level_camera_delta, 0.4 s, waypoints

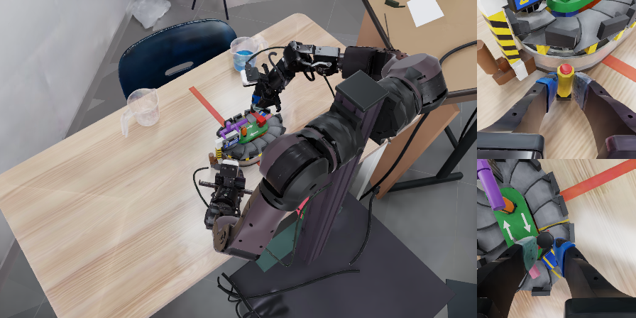R 45 983 799, -51 85 -11, -20 0 98, 14. L -11 1071 642, 20 34 92, 98 0 -21, 14. Camera 1105, 0 85 53, 100 0 0

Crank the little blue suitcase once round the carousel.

R532501508501511497486 L500500500500500500486
